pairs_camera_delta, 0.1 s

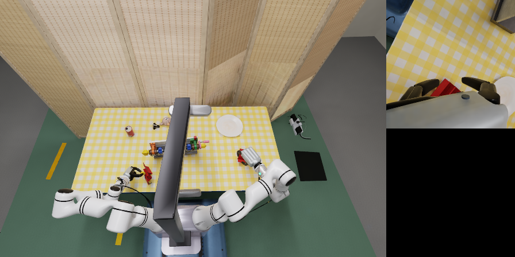R 290 188 1269, -34 35 88, -44 -88 18, 36, tips -9 71 133, -6 129 141, -14 89 85, -32 88 81, -51 93 79. L -320 283 1303, 86 2 51, -47 -36 80, 15, tips 12 77 132, 16 116 138, 20 86 84, 37 87 77, 56 94 73. Camera 1365, 1 -53 -85

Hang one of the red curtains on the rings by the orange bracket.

R: position x=+0 y=+0 z=+0 rotation rx=+0.0 ry=+0.0 rz=-0.1 grip=+5 thumb thumb_x=+0 thumb_y=+0 thumb_z=+0 index index_x=+0 index_y=+0 index_z=+0 middle middle_x=+0 middle_y=+0 middle_z=+0 | L: position x=+18 y=-1 z=+1 rotation rx=-1.1 ry=+2.5 rz=-9.2 grip=-15 index index_x=+0 index_y=+0 index_z=+0 middle middle_x=+0 middle_y=+0 middle_z=+0
